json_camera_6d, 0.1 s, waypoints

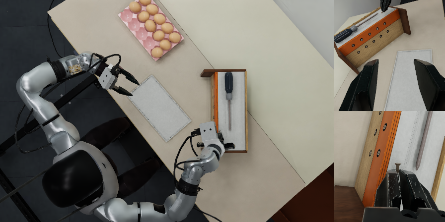R 181 82 1069, 31 -43 85, 88 -22 -43, 4. L -111 -74 1019, 83 50 24, -56 78 29, 40. Camera 1221, 0 -4 -100
{"right": {"position": [0.181, 0.082, 1.069], "rotation": [-0.367, -0.879, -0.305, 0.876, -0.215, -0.432], "gripper": 0.004}, "left": {"position": [-0.111, -0.074, 1.019], "rotation": [0.045, 0.373, -0.927, -0.557, 0.779, 0.287], "gripper": 0.040}}

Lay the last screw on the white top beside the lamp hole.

{"right": {"position": [0.201, 0.088, 1.068], "rotation": [-0.273, -0.909, -0.314, 0.878, -0.102, -0.469], "gripper": 0.000}, "left": {"position": [-0.111, -0.074, 1.019], "rotation": [0.039, 0.377, -0.925, -0.556, 0.778, 0.293], "gripper": 0.040}}
